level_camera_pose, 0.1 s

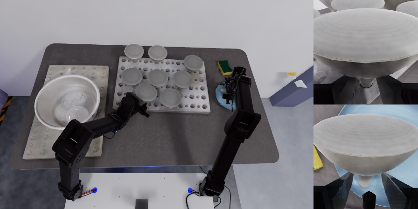R 488 883 537, 21 92 32, -21 36 -91, 49. L -10 866 439, 53 50 69, 80 0 -60, 33. Camera 925, 6 90 44, 100 -7 0
R622721384521592532479536409049 L498717360553550569580500440033

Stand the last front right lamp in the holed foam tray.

R623723386522592532478537410046 L497719360554546571580500440000
